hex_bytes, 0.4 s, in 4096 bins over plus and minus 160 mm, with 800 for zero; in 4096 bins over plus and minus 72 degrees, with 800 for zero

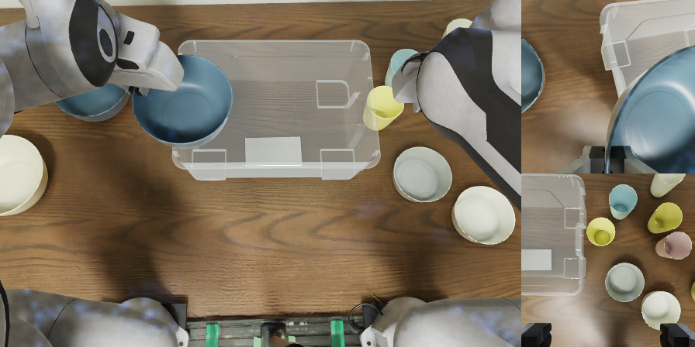R 287 569 300, 1 100 -1, 100 -1 2, 78. L -201 658 373, 19 98 -5, 95 -20 -23, 4. Camera 891, 1 95 32, 100 -1 0

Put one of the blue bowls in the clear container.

800800800800800800000A21D159237FD82A732FFF
